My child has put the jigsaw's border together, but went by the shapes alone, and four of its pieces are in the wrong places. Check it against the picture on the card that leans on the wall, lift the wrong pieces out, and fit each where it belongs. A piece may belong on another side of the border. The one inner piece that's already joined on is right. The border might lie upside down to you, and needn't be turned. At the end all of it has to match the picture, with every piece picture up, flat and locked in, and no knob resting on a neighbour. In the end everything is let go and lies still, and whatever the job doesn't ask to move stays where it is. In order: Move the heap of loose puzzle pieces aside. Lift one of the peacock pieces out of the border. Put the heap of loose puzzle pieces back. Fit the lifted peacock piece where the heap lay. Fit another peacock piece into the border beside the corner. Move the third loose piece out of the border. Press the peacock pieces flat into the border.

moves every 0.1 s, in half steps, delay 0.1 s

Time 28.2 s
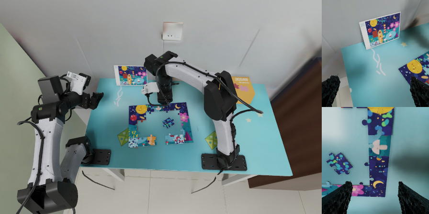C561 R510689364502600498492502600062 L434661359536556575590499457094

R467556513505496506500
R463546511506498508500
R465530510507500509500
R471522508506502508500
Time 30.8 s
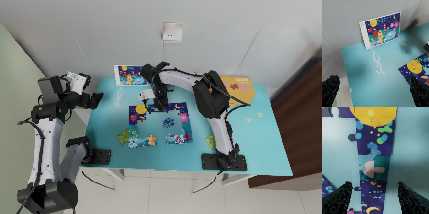C561 R506702366501600500490500600062 L434661359536556575590499457094

R497494500
R498494501
R498494501
R494500499
R490506500
R489512499502502503500
R492512499
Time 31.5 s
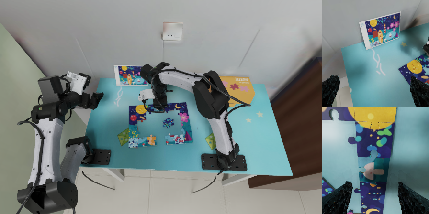C561 R505702366500600501490499600062 L434661359536556575590499457094

R492514499
R488512501
R488516501501502502500
R490520500
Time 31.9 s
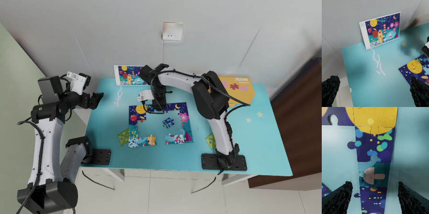C561 R503704365499600502491498600062 L434661359536556575590499457094

R493518501
R497514500
R497508500
R497506500
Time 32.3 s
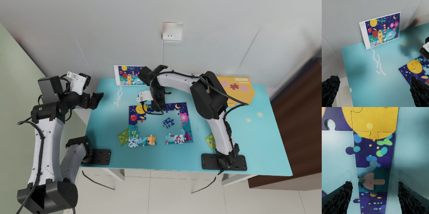C561 R502705365499600502491498600062 L434661359536556575590499457094

R500506500
R500506500
R500506500
R500506500
R500506500
R500506500
R500506500
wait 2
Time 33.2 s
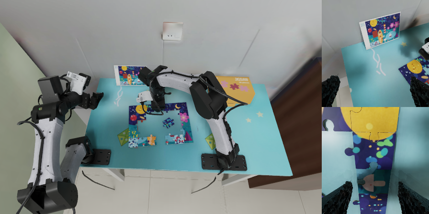C561 R502706365499600502492498600062 L434661359536556575590499457094

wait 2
R503498500
R503498500497500500500
R504502499
R504506499496500498500
R506506501
R506508501
R506504501498500497500
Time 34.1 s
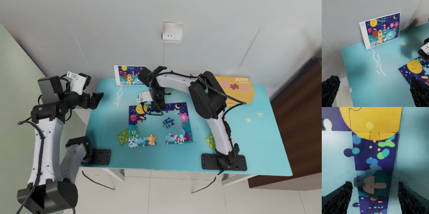C561 R503707365500600501492499600062 L434661359536556575590499457094

R504504499
R504504499
R504504499496500498500
R503506500
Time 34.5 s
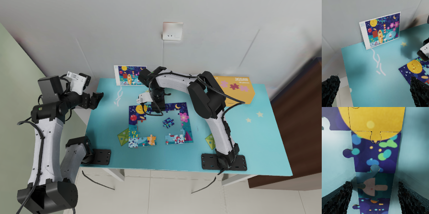C561 R503708365501600500492500600062 L434661359536556575590499457094

R502510499499500498500
R502508499
R502508499
R502508499
R502508499
R502508499
R502508499
R502508499
R502508499
R500504500
R500498500
R500500500500500500470
R500500500500500500470
R500500500500500500484
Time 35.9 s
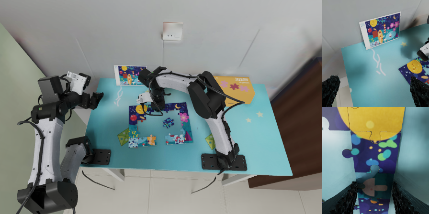C561 R503709365501600500492500600046 L434661359536556575590499457094

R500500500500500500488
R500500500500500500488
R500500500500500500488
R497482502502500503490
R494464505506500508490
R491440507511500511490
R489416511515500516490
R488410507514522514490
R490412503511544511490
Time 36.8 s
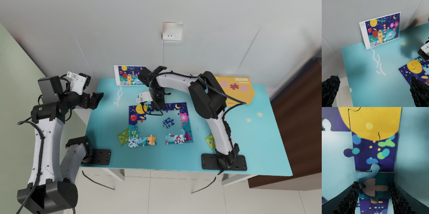C561 R502706365499600502493498600044 L434661359536556575590499457094

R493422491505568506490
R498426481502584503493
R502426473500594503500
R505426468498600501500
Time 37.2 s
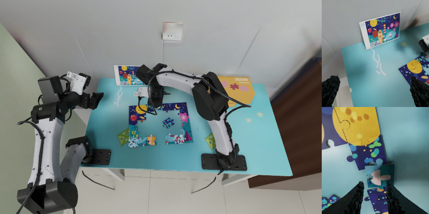C561 R500701364498600504522496597032 L434661359536556575590499457094

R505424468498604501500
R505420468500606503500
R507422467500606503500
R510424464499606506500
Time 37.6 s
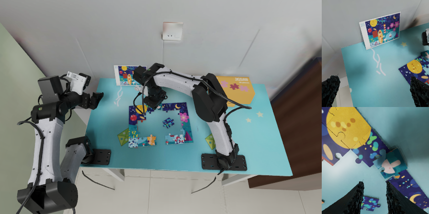C561 R500698360502600502565497576032 L434661359536556575590499457094

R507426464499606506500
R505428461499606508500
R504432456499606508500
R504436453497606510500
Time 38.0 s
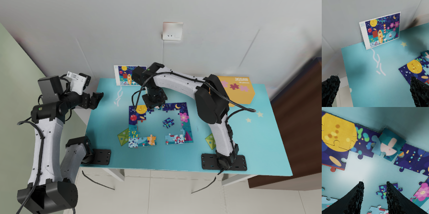C561 R500693356503600501594497535032 L434661359536556575590499457094

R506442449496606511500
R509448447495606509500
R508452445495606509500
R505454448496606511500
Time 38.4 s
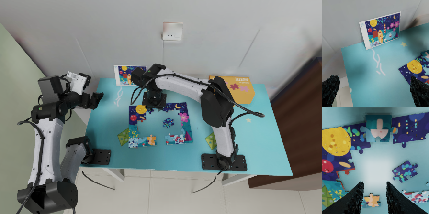C561 R499689350501600501599500485032 L434661359536556575590499457094

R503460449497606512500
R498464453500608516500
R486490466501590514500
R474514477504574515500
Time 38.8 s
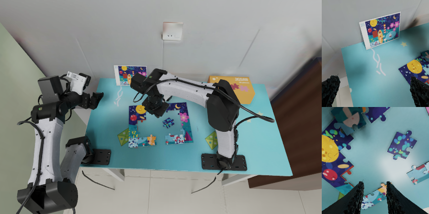C561 R501688343500600501580500440032 L434661359536556575590499457094

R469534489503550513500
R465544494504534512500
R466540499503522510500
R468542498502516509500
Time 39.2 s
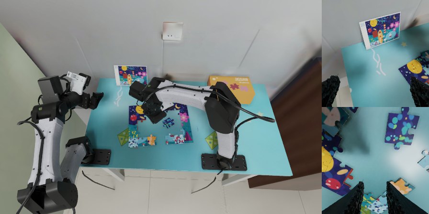C561 R497695340497600503563504423032 L434661359536556575590499457094

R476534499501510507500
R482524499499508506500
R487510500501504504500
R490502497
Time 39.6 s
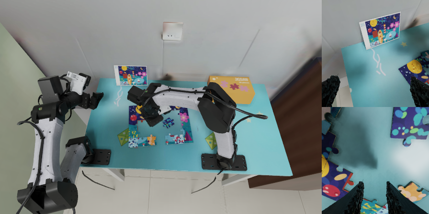C561 R494701340496600504559506419032 L434661359536556575590499457094

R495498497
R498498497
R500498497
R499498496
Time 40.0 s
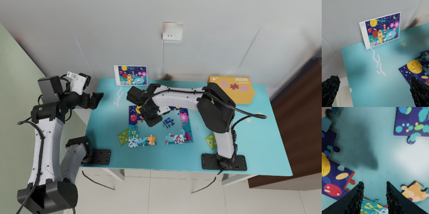C561 R494701340494600504559507419032 L434661359536556575590499457094

R500498497
R502498496
R502498496
R501498494
R500498497
R500498497
R500498497
R502498496
R502498496
R500498497
R500498497
R500498497
R502498496
R502498496
R500498497
R500498497
R500498497
R500498497
R500498497
R503494500497490500500
R505492503497480500500
R511486511499460498500
R517480522498444497500
R522472528498424497507
R527466537498412497507
